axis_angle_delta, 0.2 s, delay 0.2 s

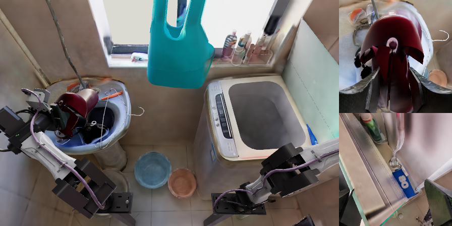R 216 -603 1174, 83 -44 -35, -48 -88 -3, 87. L 271 434 1028, 93 -13 -35, -14 -99 2, 44. Camera -160 24 1664, 57 -1 -82, 1 -100 1

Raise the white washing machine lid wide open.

right position: 0.2 0.0 0.8; rotation: -0.86 -0.25 0.45 2.5; gripper: 8.7
left position: 0.0 0.0 0.0; gripper: 0.0
